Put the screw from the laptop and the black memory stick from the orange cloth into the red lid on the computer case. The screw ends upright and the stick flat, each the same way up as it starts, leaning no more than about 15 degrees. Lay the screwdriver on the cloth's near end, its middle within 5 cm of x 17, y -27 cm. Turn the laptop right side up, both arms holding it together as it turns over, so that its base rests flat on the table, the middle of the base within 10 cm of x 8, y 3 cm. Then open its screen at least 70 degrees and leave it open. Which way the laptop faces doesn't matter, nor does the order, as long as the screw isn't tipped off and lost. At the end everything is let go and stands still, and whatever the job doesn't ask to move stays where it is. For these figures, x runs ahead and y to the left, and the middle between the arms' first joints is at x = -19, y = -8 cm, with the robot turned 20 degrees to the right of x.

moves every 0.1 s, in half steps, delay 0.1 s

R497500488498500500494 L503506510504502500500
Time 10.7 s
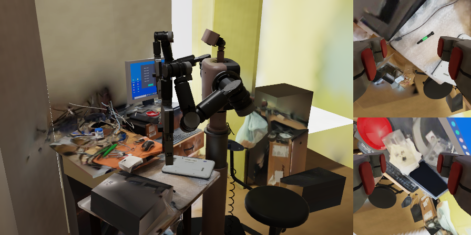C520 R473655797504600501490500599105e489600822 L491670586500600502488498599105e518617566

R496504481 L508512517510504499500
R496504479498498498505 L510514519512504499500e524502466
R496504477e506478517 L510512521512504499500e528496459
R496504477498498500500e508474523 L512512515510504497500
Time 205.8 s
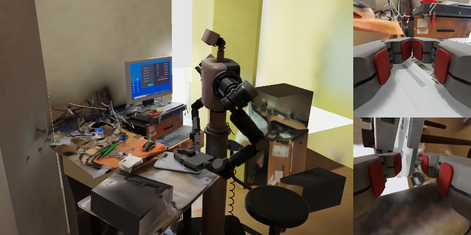C520 R535721692500546411500589546045e575663828 L501713689435506576576499565010e607662611

hold
hold
hold
hold
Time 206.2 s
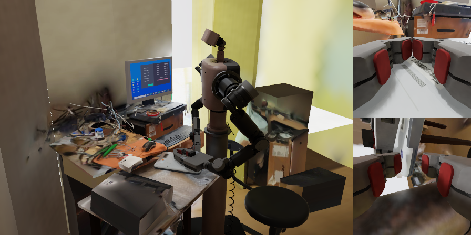C520 R535721692500546411500589546046e575663828 L501713689435506576576499565010e607662611

hold
hold
hold
hold
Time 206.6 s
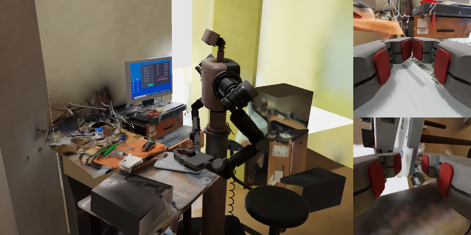C520 R535721692500546411500589546045e575663828 L501713689435506576576499565010e607662611

hold
hold
L500500500500500500529
L500500500500500500529
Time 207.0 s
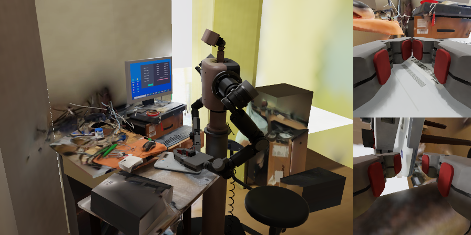C520 R535721692500546411500589546046e575663828 L501713689435506576576499565021e607662611

L500500500500500500508
hold
hold
hold
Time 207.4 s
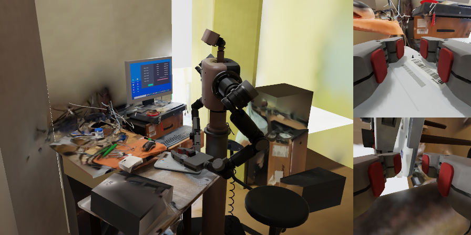C520 R535721692500546411500589546047e575663828 L501713689435506576576499565037e607662611

hold
hold
hold
hold
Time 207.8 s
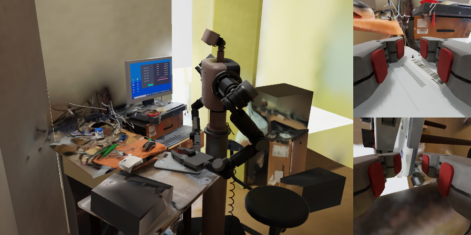C520 R535721692500546411500589546046e575663828 L501713689435506576576499565037e607662611

hold
hold
hold
hold
